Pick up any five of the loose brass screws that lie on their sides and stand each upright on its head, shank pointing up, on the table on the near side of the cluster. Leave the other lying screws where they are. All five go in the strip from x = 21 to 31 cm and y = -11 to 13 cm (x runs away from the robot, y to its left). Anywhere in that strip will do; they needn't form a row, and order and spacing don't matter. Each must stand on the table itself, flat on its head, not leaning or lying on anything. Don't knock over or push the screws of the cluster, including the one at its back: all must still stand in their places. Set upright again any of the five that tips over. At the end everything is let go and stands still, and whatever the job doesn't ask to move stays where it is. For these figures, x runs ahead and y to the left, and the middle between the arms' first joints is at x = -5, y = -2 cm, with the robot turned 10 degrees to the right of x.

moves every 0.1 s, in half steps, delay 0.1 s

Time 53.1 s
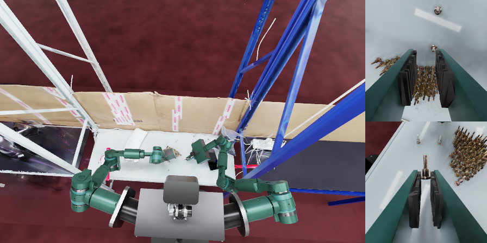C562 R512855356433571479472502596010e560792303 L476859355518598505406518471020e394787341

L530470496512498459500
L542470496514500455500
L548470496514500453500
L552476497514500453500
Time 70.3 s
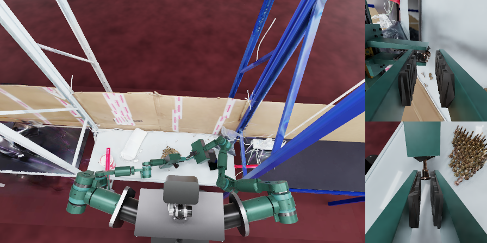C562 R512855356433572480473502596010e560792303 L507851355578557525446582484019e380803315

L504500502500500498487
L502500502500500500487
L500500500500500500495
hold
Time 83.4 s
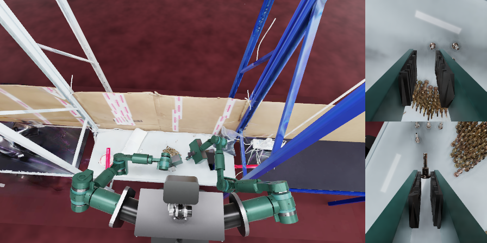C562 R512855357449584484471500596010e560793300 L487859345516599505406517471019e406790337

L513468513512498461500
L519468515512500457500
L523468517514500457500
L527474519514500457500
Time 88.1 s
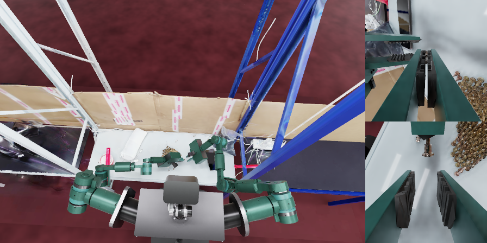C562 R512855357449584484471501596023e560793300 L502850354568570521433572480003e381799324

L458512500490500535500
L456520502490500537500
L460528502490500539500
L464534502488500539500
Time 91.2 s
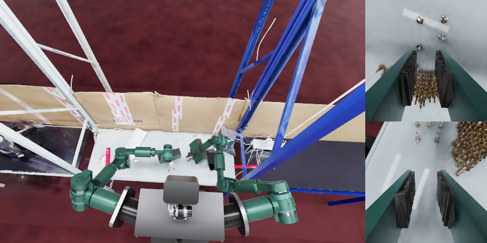C562 R512855357449584484471501596023e560793300 L480858353501600500404501471019e410783344

L427466488
L413480486
L407490483
L417496484
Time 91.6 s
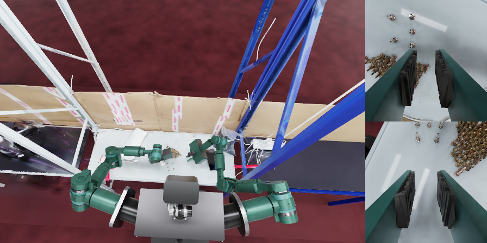C562 R512855357449584484471501596023e560793300 L464851350501600500404501471019e396783345

L431500487
L464500494
L490500499
hold
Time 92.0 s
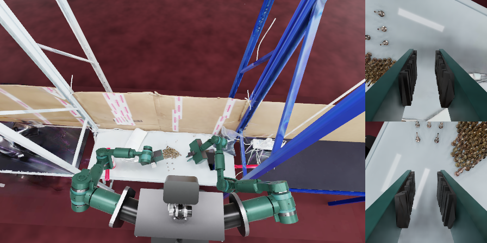C562 R512855357449584484471501596023e560793300 L452851348500600500404500471019e384785343

hold
hold
hold
hold
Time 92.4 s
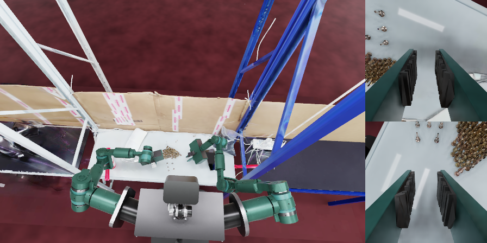C562 R512855357449584484471501596023e560793300 L452851348500600500404500471019e384785343

hold
hold
hold
hold
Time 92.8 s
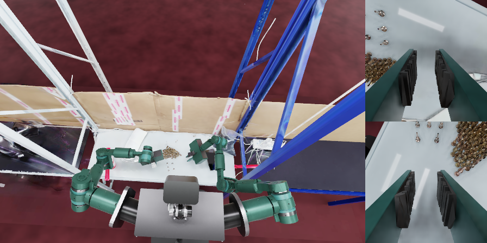C562 R512855357449584484471501596023e560793300 L452851348500600500404500471019e384785343

hold
hold
hold
hold
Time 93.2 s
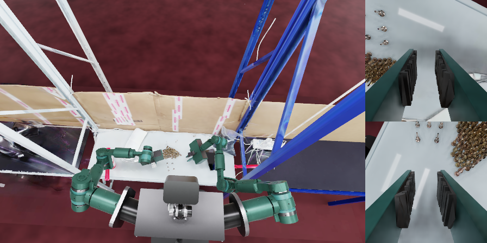C562 R512855357449584484471501596023e560793300 L452851348500600500404500470019e384785343

done
